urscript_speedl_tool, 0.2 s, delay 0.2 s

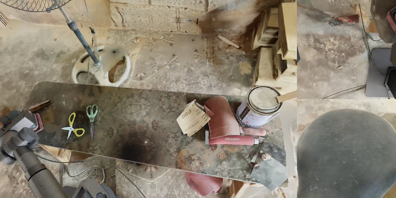R -695 630 291, -61 49 62, 72 1 70, 80. L -852 572 300, -1 100 0, 99 1 -15, 80. Camera 727, -16 87 46, 98 18 0

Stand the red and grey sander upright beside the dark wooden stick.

speedl(in_tool([0.063, -0.009, -0.137, 0.00, 0.00, 0.00]), a=5) # right
rq_move(0) # right
speedl(in_tool([0.000, 0.000, 0.000, 0.00, 0.00, 0.00]), a=5) # left
rq_move(0) # left
